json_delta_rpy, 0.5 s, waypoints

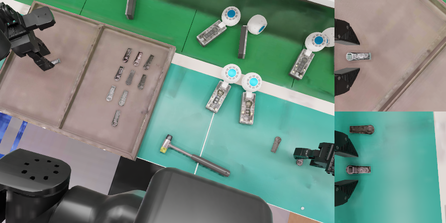R 271 -355 38, 0 0 -100, -9 -100 0, 44. L 327 545 46, 0 0 -100, -77 -64 0, 44. Camera 143 52 862, 16 6 -98, 31 -95 -1

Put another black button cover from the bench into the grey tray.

{"right": {"position": {"x": 2.0, "y": -3.2, "z": -23.1}, "grip": 0.28}, "left": {"rotation": {"roll": 0.0, "pitch": 0.1, "yaw": 0.2}}}
